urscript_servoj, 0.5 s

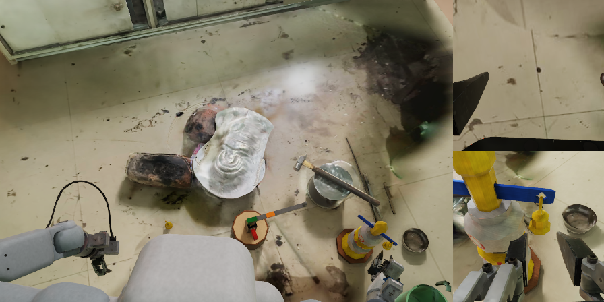R joints -117 66 57 107 46 -7 9, 263 -573 231, 73 -41 -55, -48 -88 1, 30. L joints -1 -7 89 -106 -18 19 26, 227 363 135, 4 -17 -98, -99 -17 -1, 101. Camera -7 -37 1476, 45 1 -89, 5 -100 2
servoj([-2.0363, 1.1497, 0.9967, 1.8740, 0.8066, -0.1209, 0.1621]) # right
rq_move(179) # right
servoj([-0.0177, -0.1289, 1.5593, -1.8564, -0.3172, 0.3382, 0.4553]) # left
rq_move(0) # left

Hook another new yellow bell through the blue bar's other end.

servoj([-2.0759, 1.1617, 0.9890, 1.9112, 0.7876, -0.1036, 0.1480]) # right
rq_move(177) # right
rq_move(1) # left
